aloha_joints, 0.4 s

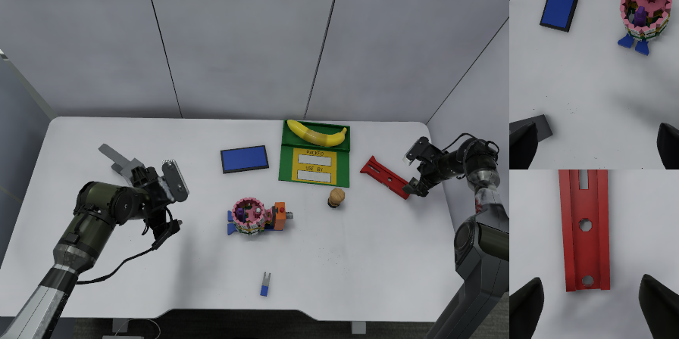R joints -19 128 -100 14 60 -77, 461 -412 68, 19 18 -97, 77 -63 3, 70. L joints -13 75 -64 -7 58 54, 301 204 237, 37 -19 -91, -86 -45 -25, 89. Camera 17 27 952, 46 0 -89, 3 -100 2
[-0.228, 1.313, -1.109, -0.126, 1.005, 0.935, 0.90, -0.323, 2.241, -1.747, 0.245, 1.048, -1.342, 0.70]

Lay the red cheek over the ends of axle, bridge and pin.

[-0.062, 0.947, -0.881, -0.013, 0.958, 0.816, 0.90, -0.325, 2.263, -1.758, 0.257, 1.062, -1.354, 0.70]
